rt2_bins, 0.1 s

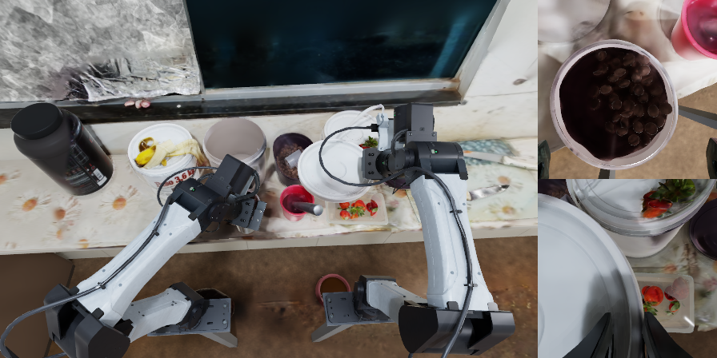R 273 -239 265, 55 4 -83, -2 -100 -6, 20. L 219 82 174, 39 -19 -90, -38 -92 3, 98. Camera -119 21 836, 54 -2 -84, -5 -100 -1

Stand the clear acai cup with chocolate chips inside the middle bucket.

0 128 128 128 128 128 128 255 127 128 128 128 128 128 0
